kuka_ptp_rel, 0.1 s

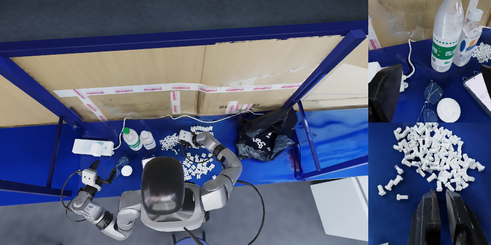R joints -46 -39 52 19 29 14 41, 297 -41 11, 16 71 -69, 97 -24 -2, 10. L joints 17 20 75 -39 -21 46 -80, 163 281 181, 89 -36 -29, -37 -93 4, 80. Camera -34 -40 1026, 40 -2 -91, -7 -100 0

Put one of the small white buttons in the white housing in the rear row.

R: PTP_REL {A1 -0.16, A2 0.32, A3 0.06, A4 0.05, A5 -0.02, A6 0.21, A7 -0.16}
